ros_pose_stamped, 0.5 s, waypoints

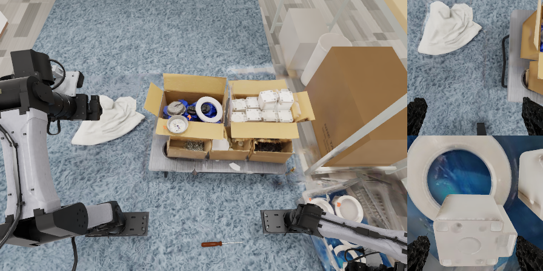R -180 -599 -160, -1 -2 -100, -24 -97 3, 85. L 276 356 305, 47 1 -88, 2 -100 0, 94. Camera -93 24 845, 47 -3 -88, -2 -100 2
right_pose: {position: {x: -0.1797, y: -0.5985, z: -0.1604}, orientation: {x: 0.993, y: -0.120, z: -0.006, w: 0.013}}
right_gripper: {position: 0.0852}
left_pose: {position: {x: 0.2764, y: 0.3558, z: 0.3052}, orientation: {x: -0.971, y: -0.009, z: -0.240, w: 0.001}}
left_gripper: {position: 0.0940}

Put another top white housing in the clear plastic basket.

right_pose: {position: {x: -0.1607, y: -0.5845, z: -0.0245}, orientation: {x: 0.994, y: -0.107, z: -0.001, w: -0.002}}
right_gripper: {position: 0.0857}
left_pose: {position: {x: 0.2764, y: 0.3557, z: 0.3053}, orientation: {x: -0.971, y: -0.009, z: -0.240, w: 0.001}}
